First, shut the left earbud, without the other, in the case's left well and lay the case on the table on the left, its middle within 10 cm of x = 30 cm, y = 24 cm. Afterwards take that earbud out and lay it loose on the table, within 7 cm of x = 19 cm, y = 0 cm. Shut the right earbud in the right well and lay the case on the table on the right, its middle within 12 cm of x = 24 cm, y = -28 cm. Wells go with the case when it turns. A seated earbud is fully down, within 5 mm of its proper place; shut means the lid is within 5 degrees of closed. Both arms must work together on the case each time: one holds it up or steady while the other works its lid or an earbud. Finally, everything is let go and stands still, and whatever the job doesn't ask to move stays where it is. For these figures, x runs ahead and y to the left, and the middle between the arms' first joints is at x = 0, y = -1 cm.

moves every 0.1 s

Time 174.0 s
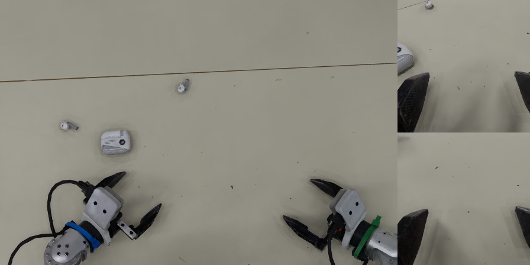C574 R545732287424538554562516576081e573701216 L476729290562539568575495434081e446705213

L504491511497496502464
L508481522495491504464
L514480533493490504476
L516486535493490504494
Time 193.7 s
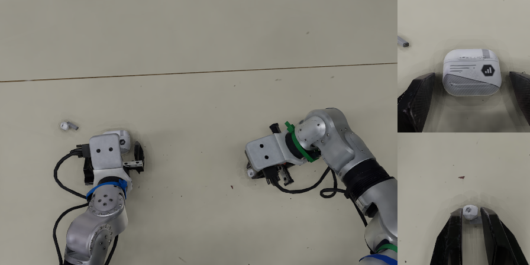C574 R524733298445579474460502592014e569683268 L463735312493561579600500508070e452710234

R502506501501493500500
R502503501500496500500
R501501502
R501499502
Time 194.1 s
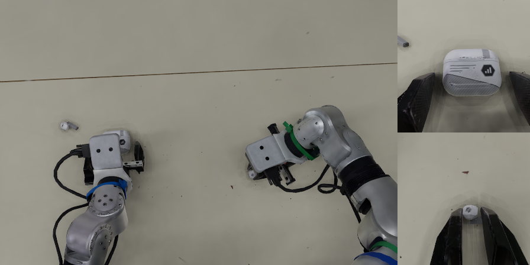C574 R525734298447580472455502589014e567684269 L463735312493561579600500508070e452710234

R500499502
R500499502
R500499502
R499499501
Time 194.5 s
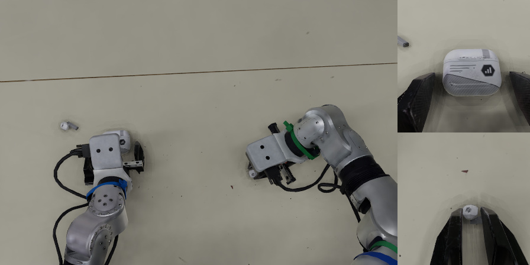C574 R525734298447580472455502589014e567684269 L463735312493561579600500508070e452710234

hold
hold
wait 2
R499499500500500501540 L500500500500499500460
R499499500500500501540 L500500500500499500460
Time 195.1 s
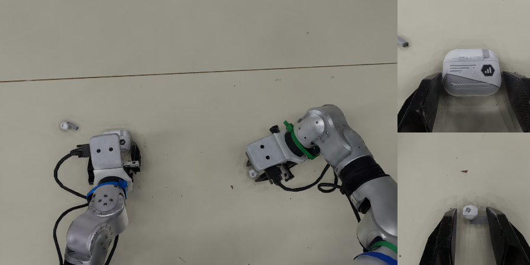C574 R525734298446579472456502590035e567684269 L463735312493561579600500509055e453710234

R499499500501500501540 L499500500500500500460
R500500500501500500532 L499499500500500500460
R500500500500500500520 L499499500500500500460
R502501500500500499508 L499500500500500500460
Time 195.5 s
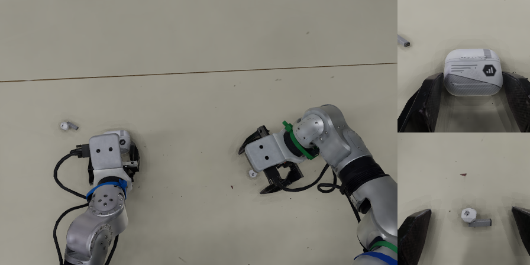C574 R524734298446579472455501589076e567684269 L462735312493561579600500509054e453710234

R502501500
hold
hold
hold
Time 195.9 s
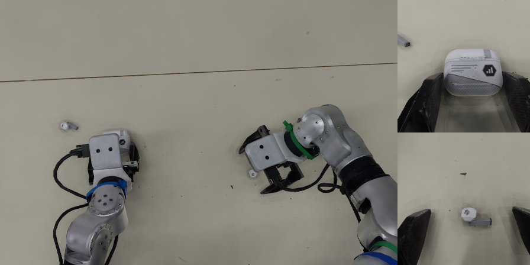C574 R524734298446579472455501589076e567683269 L462735312493561579600500509054e453710234

R501495500
R501489500
R500478500
R498469501
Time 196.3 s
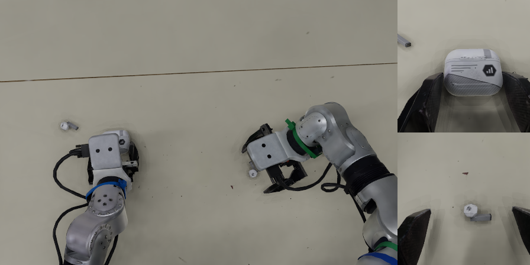C574 R526730298447580472455502590076e569681268 L462734312493561579600500509054e452710234

R497471501500501503500 L501491499
R495478500500502504500 L502482498
R495482499501503505500e508487497 L507476495501508499490
R494482499502504505500e509486496 L511476493503516499490
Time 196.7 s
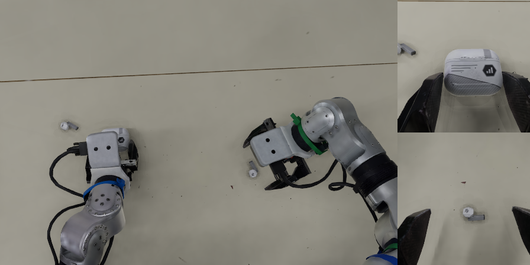C574 R525722298444579475458499591076e572677268 L463729311496560580600501505054e451709235

R494484497502504505500 L513478491504522500490
R492486495501503505500 L516481488504523499490
R492485496501503505500 L518485484502522499490
R492485497501504505500 L519486484503522498490
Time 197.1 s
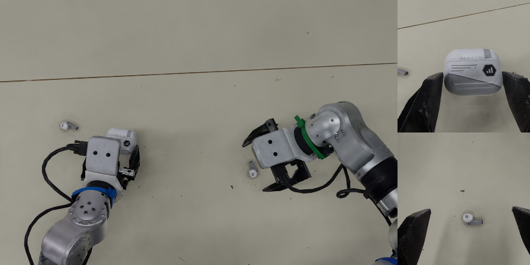C574 R524718297440577478461496592076e575674266 L467721308517556581598502478054e443705233

R491485496501504505500 L519487483503521498490
R492485495502504505500 L518488483503521499490
R491486495502504505500 L519489483504521499490
R491486495502504505500 L519490483504521499490
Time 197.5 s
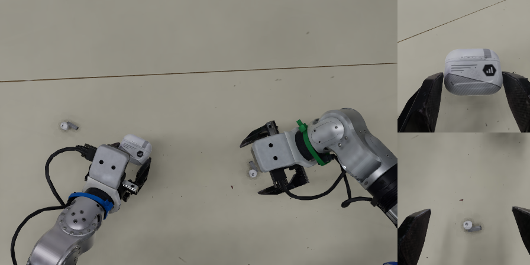C574 R522714295436575483466492594076e578672263 L474716303539552576588502453054e436700230

R490486495501503505500 L518492483504521500490
R490487494501504504500 L519492483504521500490
R490488494501504504500 L518494482504521500490
R490488494502504505500 L518494482504521500490
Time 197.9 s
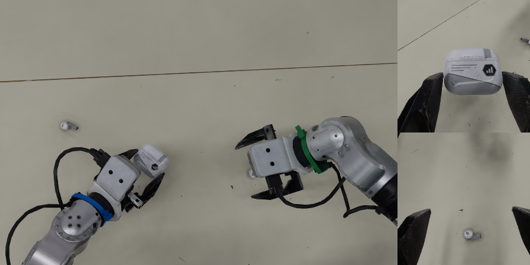C574 R519710293433573487470490595076e579670261 L482713297558548566573505432054e433695229

R490489494502504505500 L518495483504520500490
R490489494502504505500 L518496483504520500490
R490489493501504504500 L518497484504520500490
R490490493501504504500 L517497485504520501490
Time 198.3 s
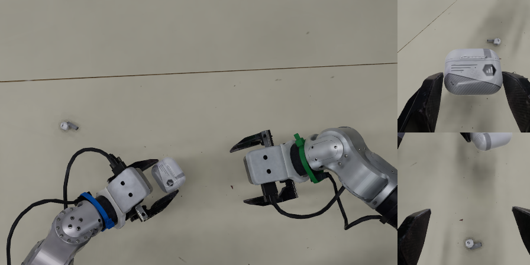C574 R516707291429570492475486596076e581669260 L489711291574544551553508416054e431693229

R491491494501504504500 L517497487504520501490
R492492495501503505500 L517497488504521501490
R484497496501502504500 L515499491504519501490
R478501496 L513501493504516501490
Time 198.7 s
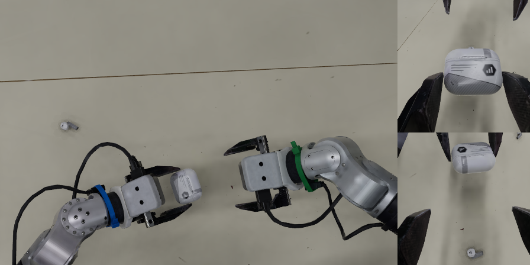C574 R512705289426567495479484596076e581668259 L496709286585542532529513405054e431692233

R476504496 L510502496503513500490
R485503498 L505501498501507500490
R488502499 L501501501
R488502499 L498501502
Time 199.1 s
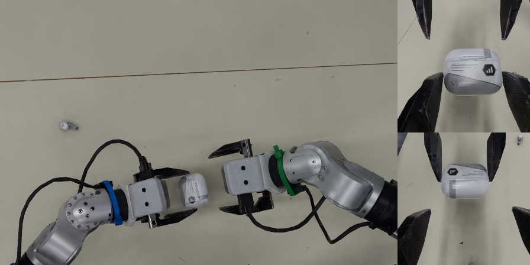C574 R506706288426567495479484596076e579670262 L498709285587542525520515403054e432693236

R487502498 L498501503
R489502498 L498500503
R490501499 L498500503
R490501499 L498500503
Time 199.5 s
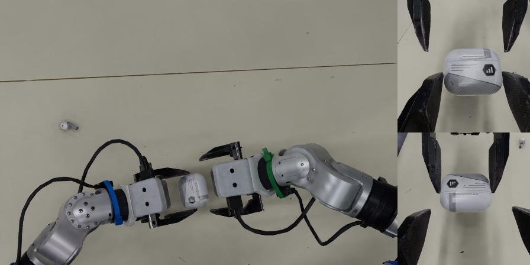C574 R503707287426567495479484596076e577671264 L498710285587542525520515403054e432693236

R491501499 L498500503
R492500499 L498500502
R494499499
R496499499
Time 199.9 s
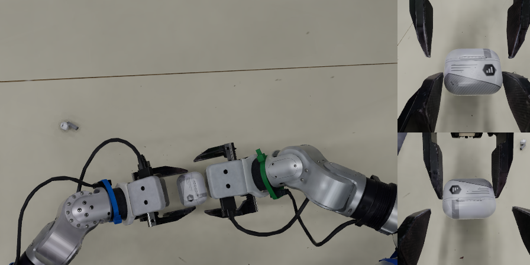C574 R501707287426567495479484596076e576672265 L498710286587542526521515403054e432693236

R497499499
R497499500
R498499500
R498498500
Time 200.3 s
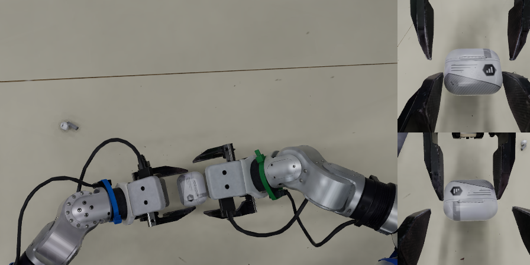C574 R501708287426567495479484596076e575672266 L498709286587542526521515403054e432693236

R499498501
hold
hold
hold
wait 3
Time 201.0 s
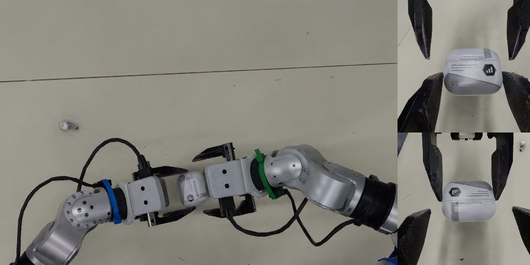C574 R501707287426567495479484596076e575672266 L498709286587542526521515403054e432693236

R499501499500499498460
R499501499500499497460
R500502499500499497466
R501503499500500498478
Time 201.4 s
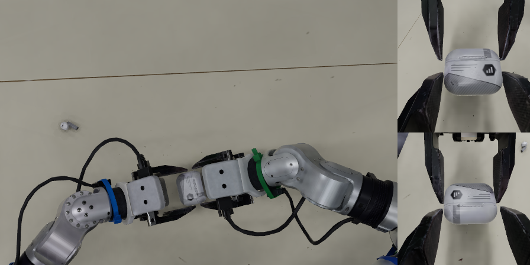C574 R500707287427568495478484596052e575672267 L498709286587542526522515404054e432693236

R501503499500500499478
R501503499500500499478
R502500499497499507490 L501498499500502495490
R503497498494498514490 L501496498499503490490
R504493498492498520490 L502493499500503486490
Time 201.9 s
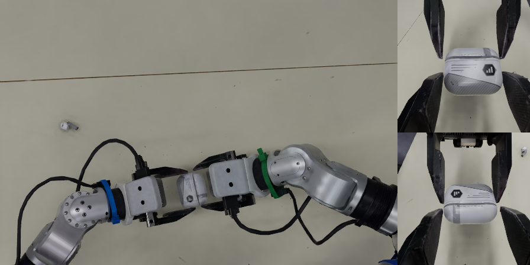C574 R500707286421560491479486597052e576674264 L498710286590537524521513403054e432694234

R504490499493498522490 L502491499500503484490
R504490498493498523490 L502490499500503484490
R503490498493499523490 L502489499500504484490
R503489498493499523490 L502488499500504484490
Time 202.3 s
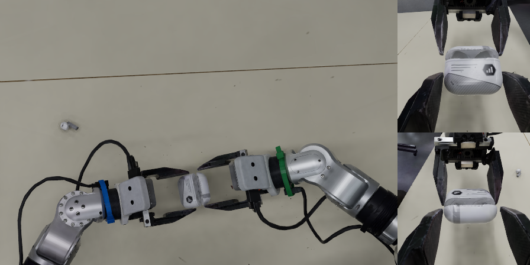C574 R502705286408537486481491598052e578680259 L498708285595522520519509402054e435698233

R503490497493499523490 L502488498500503483490
R503490496494499524490 L502488498500503483490
R502490496494499524490 L502488498500503483490
R502490496494500524490 L503488498500504483490
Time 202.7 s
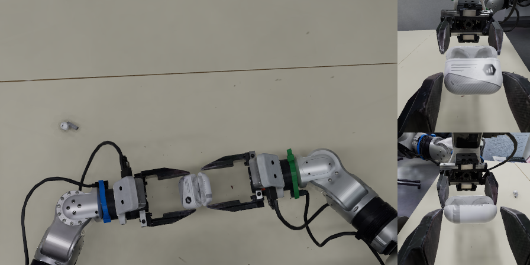C574 R503703286402513484483494598052e577687256 L499707284598508517517505402054e438701232

R503490495494500524490 L503488497500504482490
R502490495494501524490 L504488496499504482490
R502491495495501524490 L504488496499504483490
R502492494495501523490 L504489496499504483490
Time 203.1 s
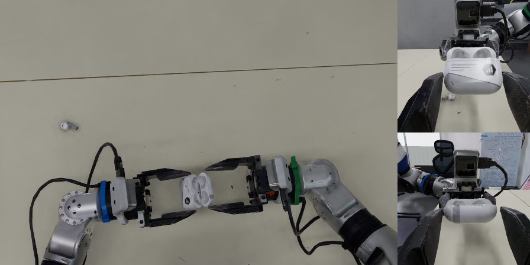C574 R504700285403481487487498599052e573696252 L499704284598488513514502401054e442705232

R502493494495501523490 L504490496499505483490
R502493494496501523490e480525488 L505490496499505483490
R502493494496502524490e477524487 L505490497498505484490
R501495495498501515490 L505492498499504489490
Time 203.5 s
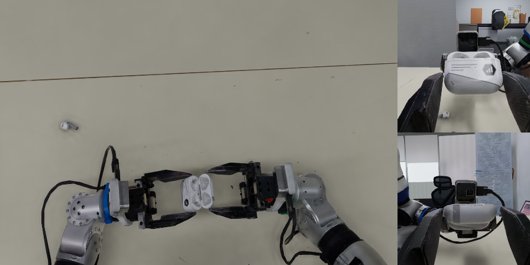C574 R504697284411455492490501600052e567704249 L499701283595470511511499401054e447707232

R500497496500500507490 L505495499499503495490
R500499496 L504496499500503498490
R499499496 L504496499
R499499496 L504496499
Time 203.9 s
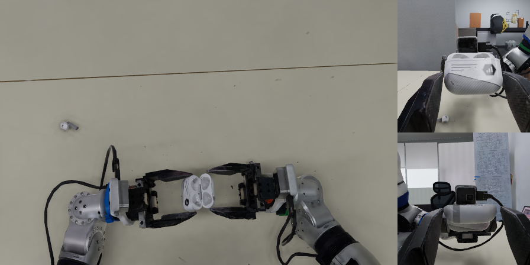C574 R504697284412452493491501600052e566705248 L499701283594469510510499401054e447708233

R499499496 L504497500
R499500496 L503497499
R499500497 L503499499
R498501497 L502499499
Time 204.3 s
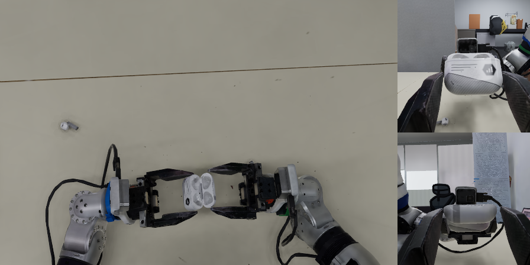C574 R505696284413451493492501600052e565705248 L500700283594468509510499400054e448708233

R499501497
R500501497500498500516
R502501497500498499516
R502501498500499499512
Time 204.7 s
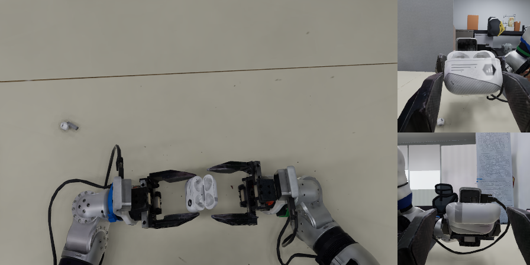C574 R505696283413451491489500599066e566705248 L501700282594467508508497400054e448708233

R502501501 L499498501
R513508502 L499499501
R524514503
R526512507495506494500 L494507502502496506490
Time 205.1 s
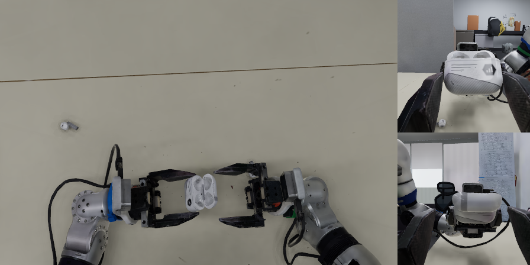C574 R509699282413452490489500599066e567704247 L500700282594467508508498400054e447708233

R522504509492512489500 L490514502502493513490
R516501508490514486500 L486521502503491517490
R511502507491514486500 L485524501502491518490
R510506509491514485500 L484525502502491518490e485490490
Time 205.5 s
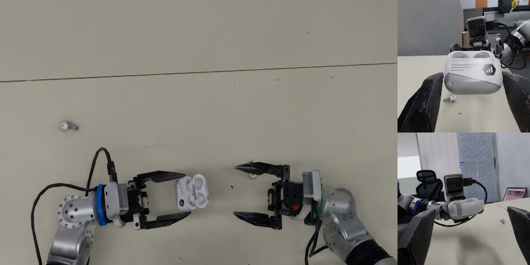C574 R515701285406467509506511599066e576698242 L496706283598485516517505402054e443706231

R510509510491514484500 L483526502503491518490
R510511510491514484500 L484525501503491517490
R509513510491515484500 L485525500502491517490
R509514510492515484500 L488517500501493512490
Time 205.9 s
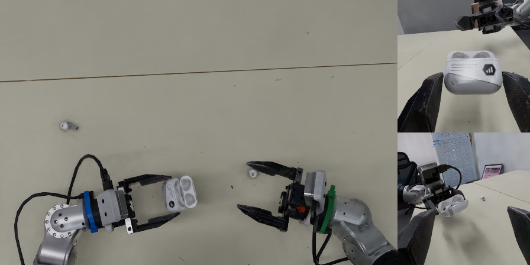C574 R518705288405487528525518595066e582691238 L491714284597504525524512404054e440703228

R508515510492515483500 L493509500500496506490
R509515510491514483500 L497504499
R509516509491514483500 L497504498
R509517509491515483500 L497504498
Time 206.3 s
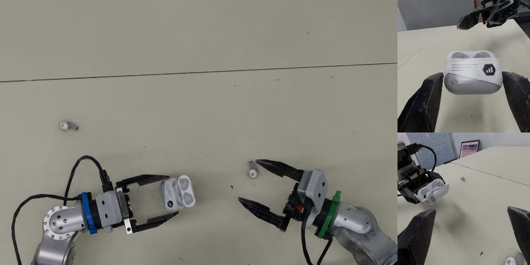C574 R521710291410509543544521587066e586684236 L491714284596506527526514404054e439702227

R508518509491515483500 L497504498
R508518509491515483500 L498503499
R509519508491515483500 L499502499
R509519507491515482500
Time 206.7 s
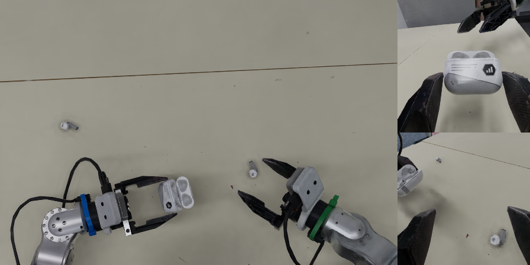C574 R523715294422529556562518577066e587680237 L490715284596507527526513404054e439702226

R509519507490514482500
R509520506490515482500
R510521505489515483500
R508516502492510488500
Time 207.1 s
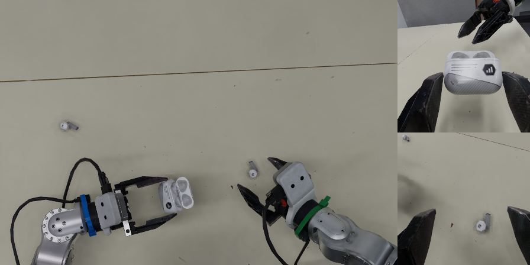C574 R524720296439548563576512565066e587679240 L490715284596507527526513404054e439702226

R507514501493509489500
R508513502494509489500
R506513502493509489500
R507511501495507492500
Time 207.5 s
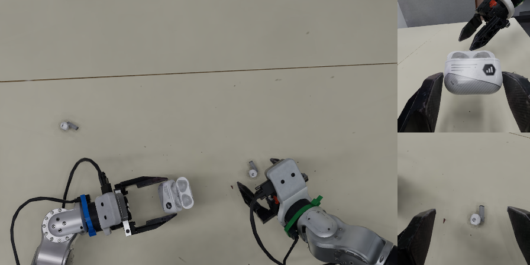C574 R525723297450557565582507557066e586681243 L490715284596507527526513404054e439702226

R506511500495507492500
R507510501495508490500
R506511501494508489500
R507510500494507491500
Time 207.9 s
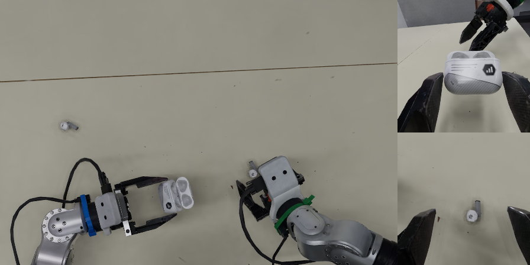C574 R526726297461564565587502550066e584684246 L490715284596507527526513404054e439702226

R506508499496504494500
R506505499498503496500
R505502501500502497500
R504501501
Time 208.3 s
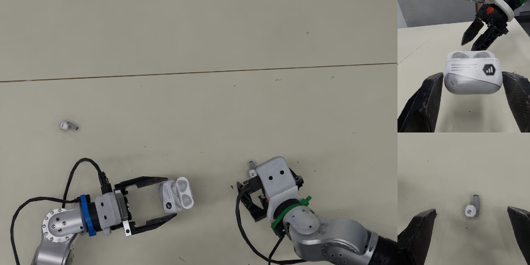C574 R526727297465567565588500548066e583685247 L490715284596507527526513404054e439702226

R504501501
R503500501
R503500501
R503500501
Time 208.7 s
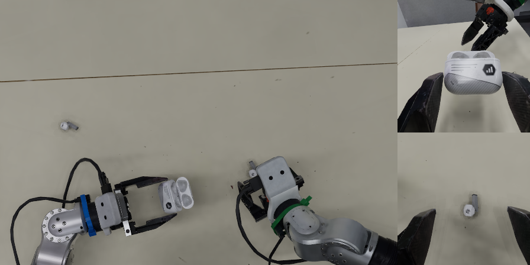C574 R527727297465567565588499548066e583685247 L490715284596507527526513404054e439702226

R502500501
hold
hold
hold
R500505501500500500465
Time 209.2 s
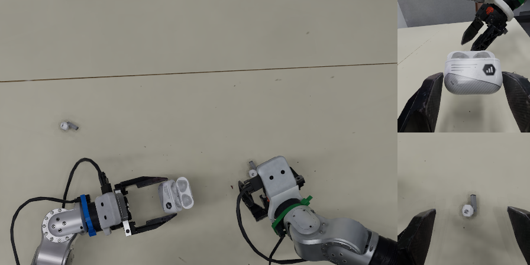C574 R527727297466568565588499547060e583685247 L490715284596507527526513404054e439702226

R499510502499499500465
R498513503500499501477
R497512504501499500495
R498509504
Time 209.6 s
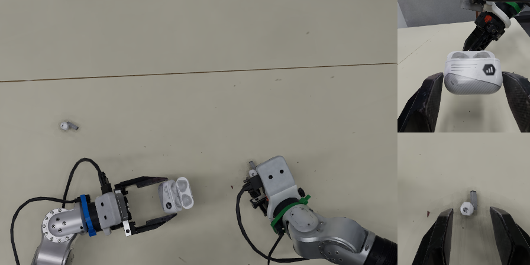C574 R527731298466568564588500547032e582687247 L490715284596507527526513404054e439702226

R497508504
R497507504
R496507504501498501500
R497507504
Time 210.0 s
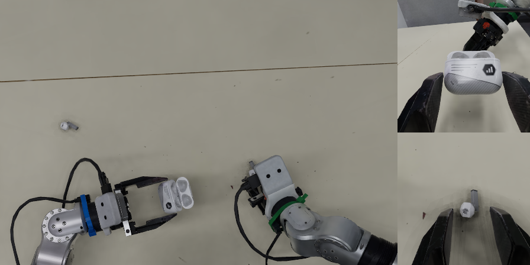C574 R527734299465568564588500548032e581688247 L490715284596507527526513404054e439702226

R497504503
R497501501
R498500500
R497499500
R497499500
R498499500
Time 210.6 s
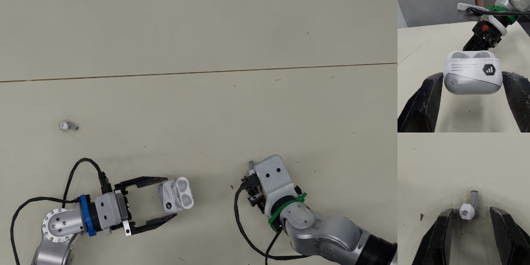C574 R527735299465568564588500548032e581689247 L490715284596507527526513404054e439702226

R498499500
hold
hold
hold
hold
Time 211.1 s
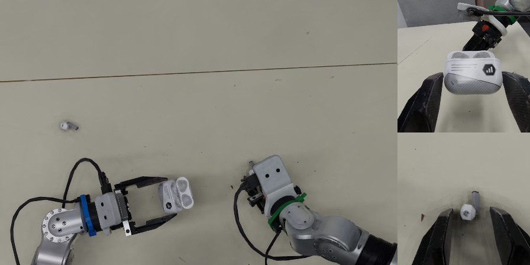C574 R526735299464568564587500548032e581689247 L490715284596507527526513404054e439702226

R499500500500500500479
R500500500500500500479
R500500500500500500488
R501500501500500500494
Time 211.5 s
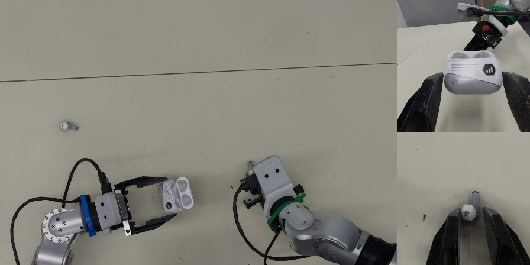C574 R526735299464568564587500549018e581689247 L490715284596507528526513404054e439702226

R501500501500500499494
R501500501500500499494
R501500500500501499504
hold
R502493499
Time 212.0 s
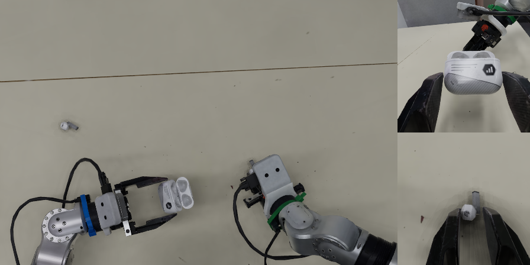C574 R526735300465567565588499548018e581688248 L490715284596507527526513404054e439702226

R502486499499499501500
R502480498498492498500
R500478498498485496500
R498479496497480493500
